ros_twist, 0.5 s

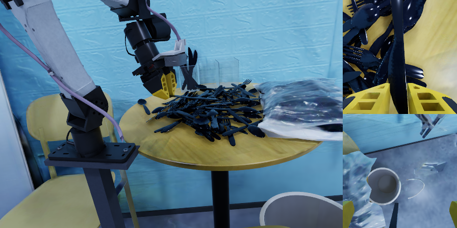R 276 -374 313, 50 0 -87, 1 -100 1, 94. L 153 175 93, -18 -41 -89, -94 33 4, 16. Camera -416 -4 283, 88 27 -38, 25 -96 -12

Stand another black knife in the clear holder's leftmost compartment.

right_twist: {linear: {x: 0.000, y: 0.000, z: 0.000}, angular: {x: 0.00, y: 0.00, z: 0.00}}
right_gripper: {position: 0.094}
left_twist: {linear: {x: 0.002, y: -0.002, z: 0.019}, angular: {x: -0.01, y: -0.01, z: 0.00}}
left_gripper: {position: 0.011}
